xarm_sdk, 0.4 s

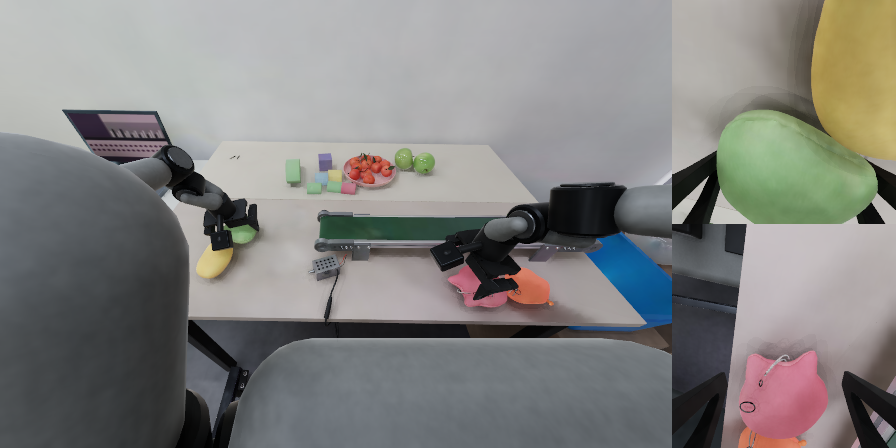R 331 -215 80, -3 8 -100, 97 22 -1, 89. L 516 324 20, 16 -12 -98, -16 98 -15, 89. Base. Camera 64 59 515, 70 0 -72, 0 -100 0
right.set_servo_cartesian([331.2, -215.3, 79.8, -179.4, -4.8, 102.9])
right.set_gripper_position(836)
left.set_servo_cartesian([515.8, 324.2, 19.7, -171.3, 8.0, -169.3])
left.set_gripper_position(845)
base.move(0.0, 0.0, 0.0)

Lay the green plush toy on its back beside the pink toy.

right.set_servo_cartesian([339.9, -180.1, 117.5, -176.3, -19.6, 95.4])
right.set_gripper_position(846)
left.set_servo_cartesian([517.3, 321.3, 20.4, -173.2, 8.1, -169.6])
left.set_gripper_position(728)
